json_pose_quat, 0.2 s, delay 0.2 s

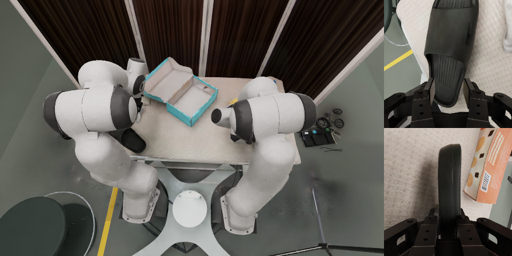R 420 -291 72, 32 -63 -71, 32 -63 71, 12. L 346 354 148, -42 19 -88, 80 -38 -47, 36. Camera -184 -6 1106, 47 3 -88, 10 -99 2
{"right": {"position": [0.420, -0.291, 0.072], "rotation": [0.373, 0.899, 0.213, 0.088], "gripper": 0.012}, "left": {"position": [0.346, 0.354, 0.148], "rotation": [0.200, -0.819, -0.520, 0.132], "gripper": 0.036}}

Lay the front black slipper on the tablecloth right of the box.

{"right": {"position": [0.423, -0.290, 0.056], "rotation": [0.372, 0.899, 0.213, 0.088], "gripper": 0.026}, "left": {"rotation": [0.200, -0.820, -0.521, 0.132]}}
